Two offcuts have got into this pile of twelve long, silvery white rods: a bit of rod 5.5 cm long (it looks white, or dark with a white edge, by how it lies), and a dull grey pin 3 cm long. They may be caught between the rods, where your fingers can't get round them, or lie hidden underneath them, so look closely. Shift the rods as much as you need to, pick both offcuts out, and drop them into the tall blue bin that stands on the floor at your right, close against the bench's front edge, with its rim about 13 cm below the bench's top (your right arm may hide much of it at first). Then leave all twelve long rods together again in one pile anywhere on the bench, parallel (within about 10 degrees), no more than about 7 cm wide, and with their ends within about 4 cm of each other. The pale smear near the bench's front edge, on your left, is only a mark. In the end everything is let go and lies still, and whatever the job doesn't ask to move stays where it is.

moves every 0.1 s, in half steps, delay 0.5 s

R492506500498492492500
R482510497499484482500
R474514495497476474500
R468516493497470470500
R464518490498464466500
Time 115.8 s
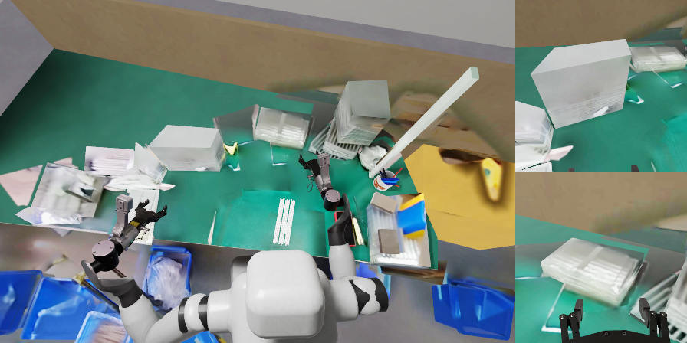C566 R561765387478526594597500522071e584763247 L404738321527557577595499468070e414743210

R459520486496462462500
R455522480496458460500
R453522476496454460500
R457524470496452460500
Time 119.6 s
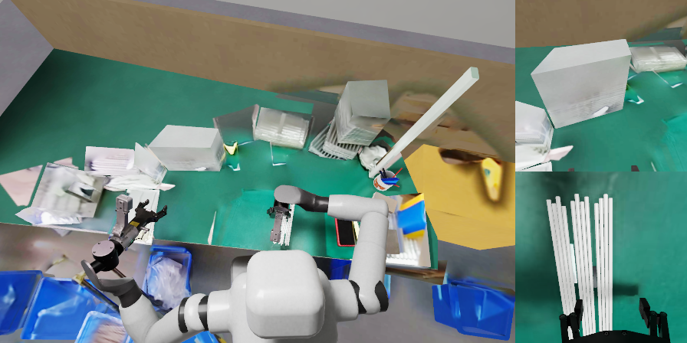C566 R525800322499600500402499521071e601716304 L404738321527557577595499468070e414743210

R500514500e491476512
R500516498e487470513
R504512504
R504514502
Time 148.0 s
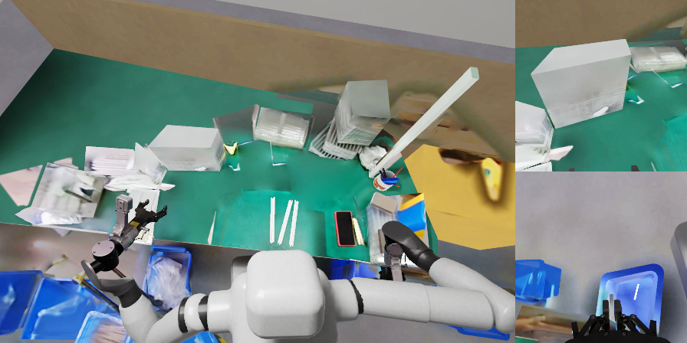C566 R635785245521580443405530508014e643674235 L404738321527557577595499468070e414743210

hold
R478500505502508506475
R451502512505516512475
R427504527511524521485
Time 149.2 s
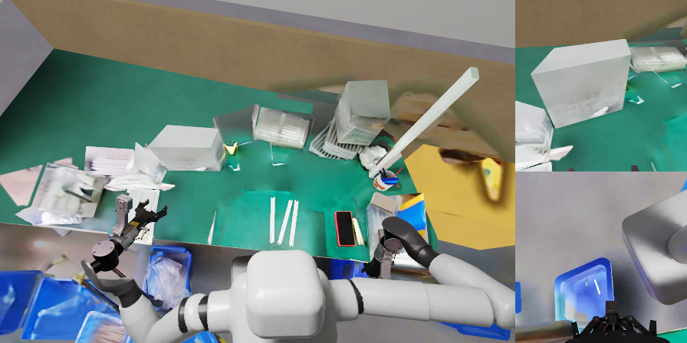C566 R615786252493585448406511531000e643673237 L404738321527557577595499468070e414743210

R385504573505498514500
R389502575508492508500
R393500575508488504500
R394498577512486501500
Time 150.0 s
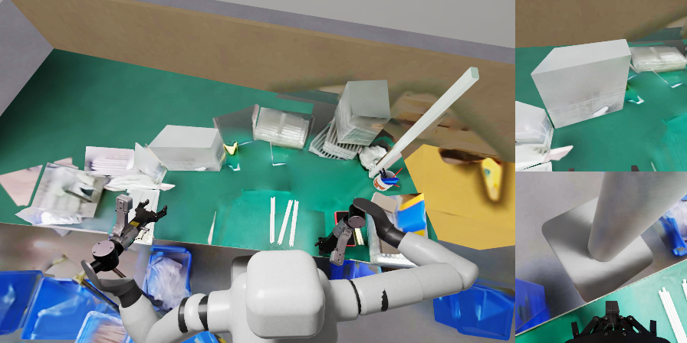C566 R564788279461582457413482545000e642703257 L404738321527557577595499468070e414743210

R419506570523486483500
R425510565525488483500
R427514557523490483500
R436520549521492483500
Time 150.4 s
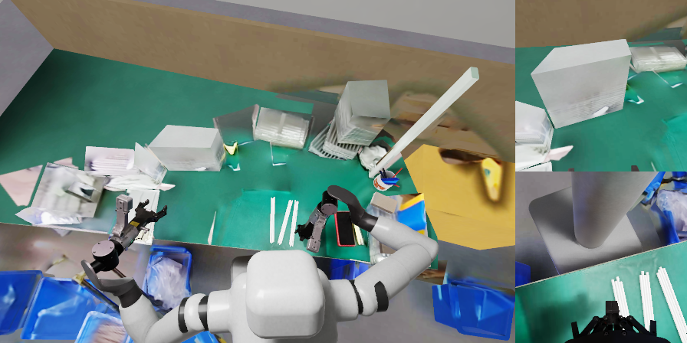C566 R545789294469587462408483535000e631718276 L404738321527557577595499468070e414743210

R442524547523494485500
R448528542521496487500e426478547
R452530534519498489500e428472541
R464530534519498489500
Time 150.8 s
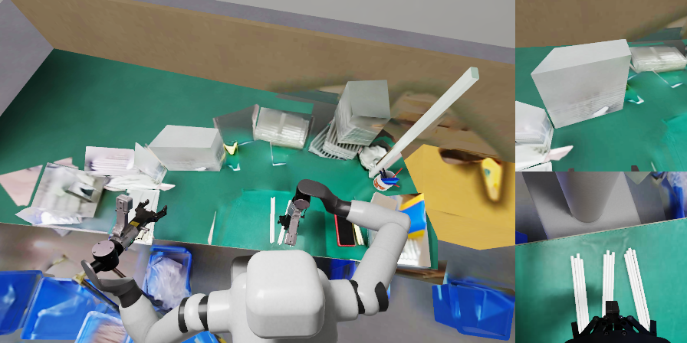C566 R529792306483595474404489525000e614718294 L404738321527557577595499468070e414743210

R469532529516498491500
R473536521512500493500e449484520
R477540513510500494500e453478518
R491522514508498496500
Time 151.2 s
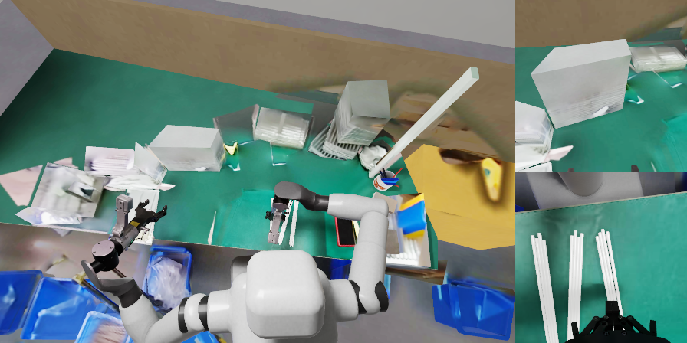C566 R518797315493599488402496521000e599716304 L404738321527557577595499468070e414743210

R498504506
R500498504
hold
hold
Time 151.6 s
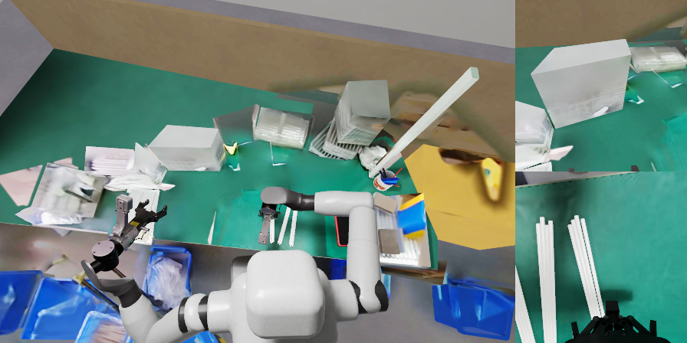C566 R512804320498600498402499521000e589714309 L404738321527557577595499468070e414743210

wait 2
R502506502
R502512502
R504516500e488482507
R502514498e486476509
R506506504
R506502502
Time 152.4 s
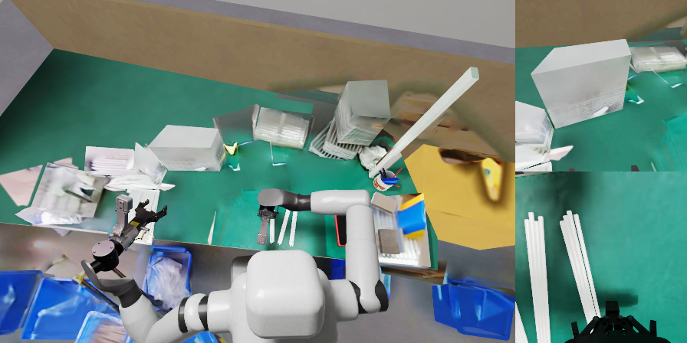C566 R511806321499600500402499520000e586712310 L404738321527557577595499468070e414743210

R514502497
R520500497e508474504
R526500495e510468504
R532500497
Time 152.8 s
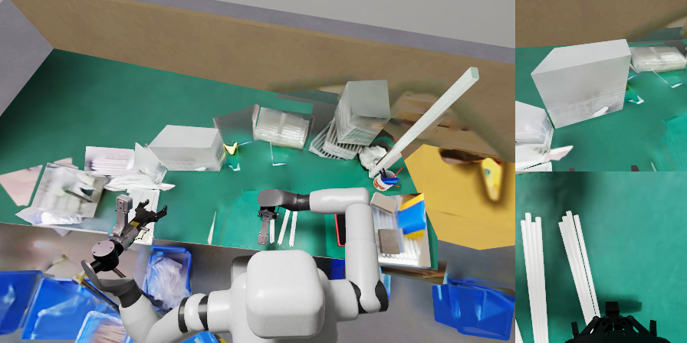C566 R512809321499600500402499520000e585709311 L404738321527557577595499468070e414743210

R532500495
R530500495
R528500493
R528500495e516480499
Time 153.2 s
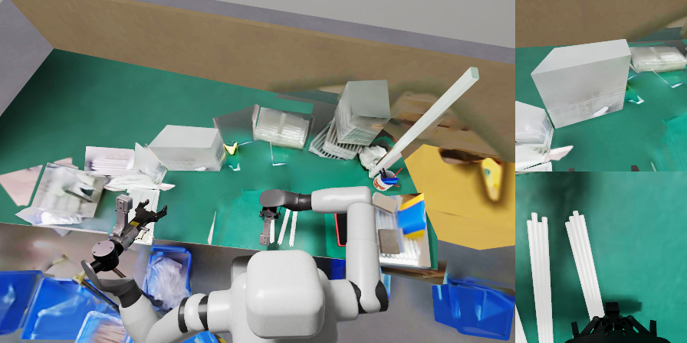C566 R514809320499600500402499520000e586707311 L404738321527557577595499468070e414743210

R528500495e514478499
R532500495
R530500493
R528500495
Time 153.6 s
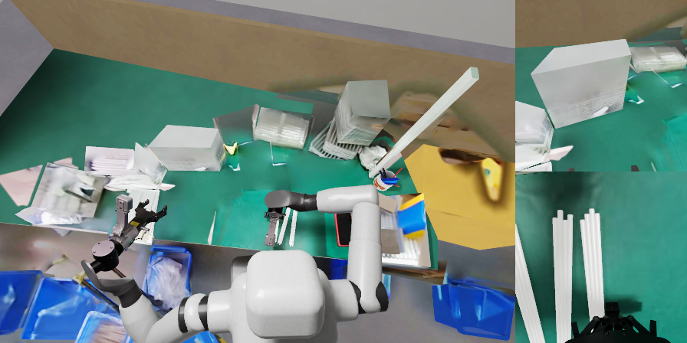C566 R520809320499600500402499520000e590704311 L404738321527557577595499468070e414743210

R526500495
R522500495
R518500495
R516500497
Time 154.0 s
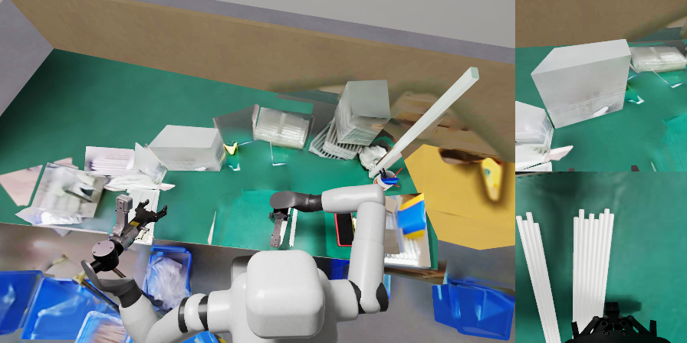C566 R525809319499600500402499520000e594701310 L404738321527557577595499468070e414743210

R510500498
R506500498
R500496500
R496492500
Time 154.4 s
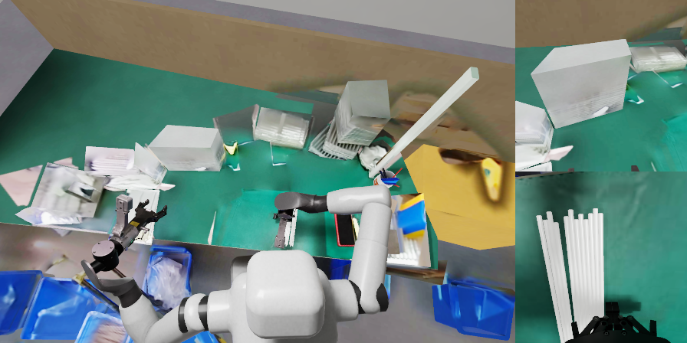C566 R529809318499600500402499520000e597700309 L404738321527557577595499468070e414743210

R496472500500500498515
R496454500500500500515
R500444504502500506540
R506442502502500510540e533456487
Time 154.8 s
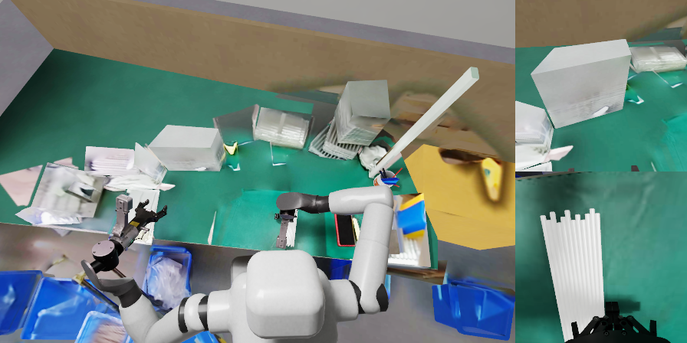C566 R531809317499600500402499520000e599700308 L404738321527557577595499468070e414743210

R530438495503500512540e563450471
R552434494505500514530
R575442487503502516518
R585452486503502518508
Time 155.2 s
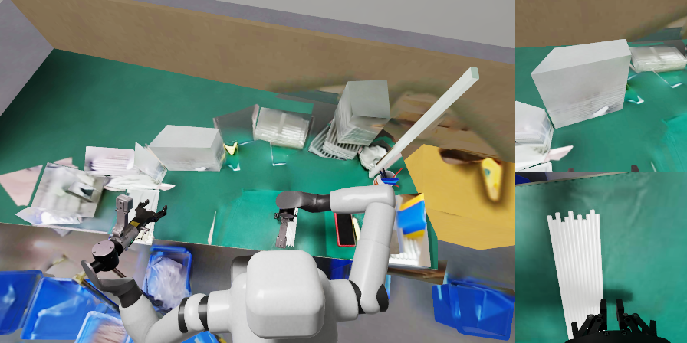C566 R530803317499600500402499520017e601697308 L404738321527557577595499468070e414743210

R591464482503502518500
R589472482503502516500
R575482485503502514500
R561486489501504512500
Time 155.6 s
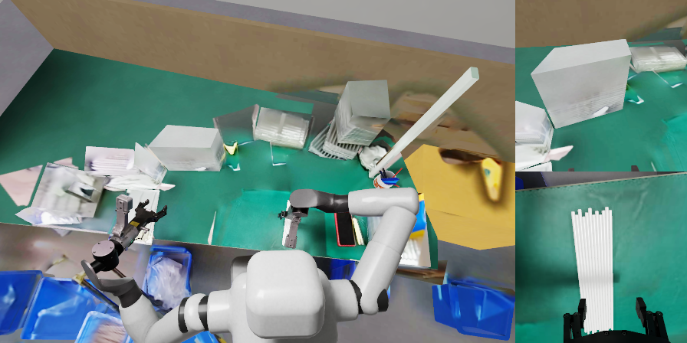C566 R537791316490599502402490519066e614689300 L404738321527557577595499468070e414743210

R532492493500502506500
R510498498
hold
hold
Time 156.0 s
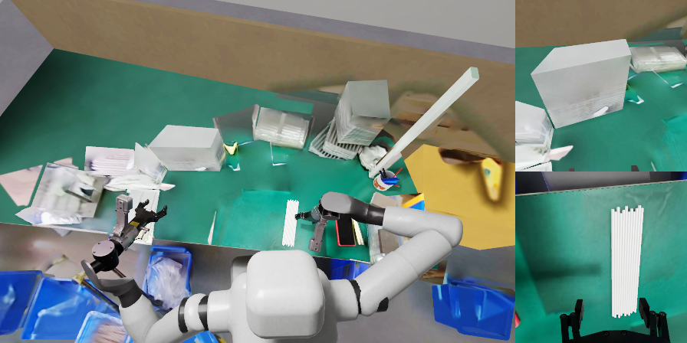C566 R553784313479598504404479518070e633687281 L404738321527557577595499468070e414743210

hold
hold
hold
hold
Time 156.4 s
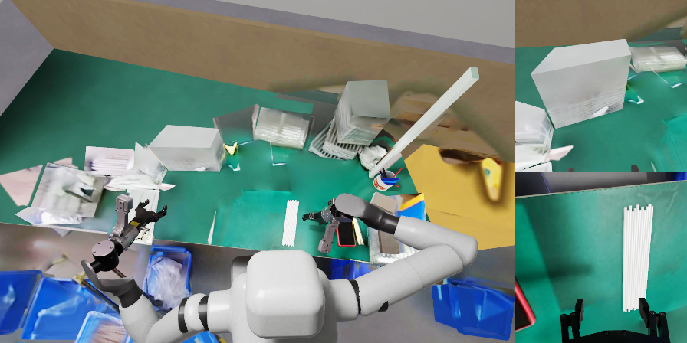C566 R560783312475597505405474519070e639688270 L404738321527557577595499468070e414743210

hold
hold
hold
hold
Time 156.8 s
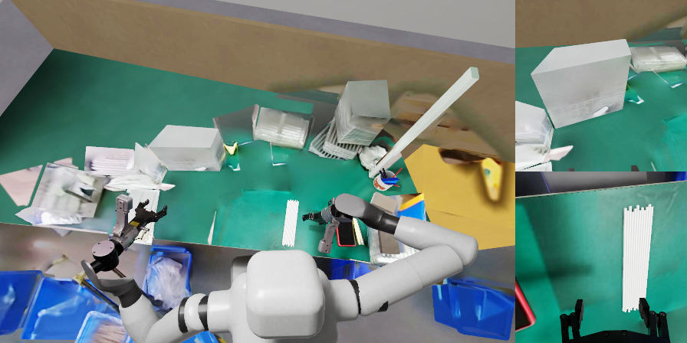C566 R560783312475597505405474519070e639688270 L404738321527557577595499468070e414743210

hold
hold
hold
hold
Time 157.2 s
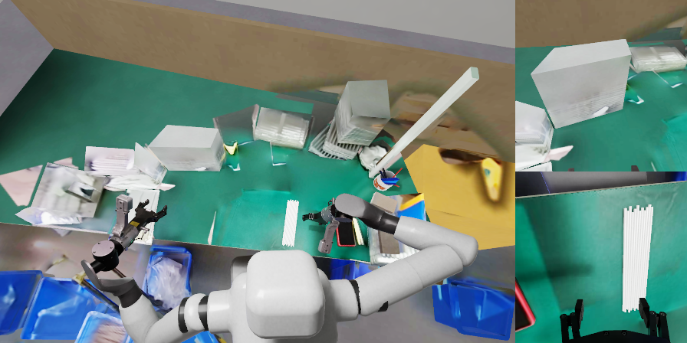C566 R560783312475597505405474519070e639688270 L404738321527557577595499468070e414743210

done
